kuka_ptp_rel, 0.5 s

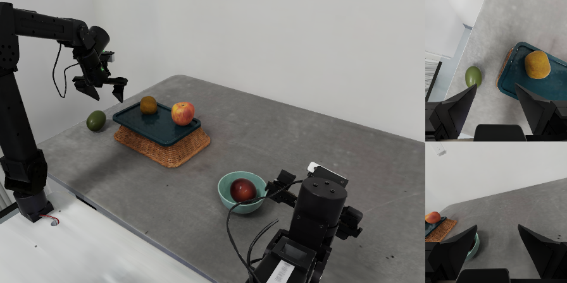R joints -2 30 9 5 -14 14, 275 -275 153, 93 19 -30, 10 -96 -28, 85. L joints 17 94 74 -48 2 -3, 361 418 132, 33 11 -94, 34 -94 1, 78. Camera -199 -345 585, 68 45 -58, 54 -84 -1

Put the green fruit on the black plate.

R: PTP_REL {A1 0.08, A2 0.16, A3 0.23, A4 -0.28, A5 0.21, A6 0.04}
R: GRIP(86.6)
L: PTP_REL {A1 10.84, A2 -2.64, A3 -7.05, A4 5.10, A5 6.54, A6 14.27}
L: GRIP(79.7)
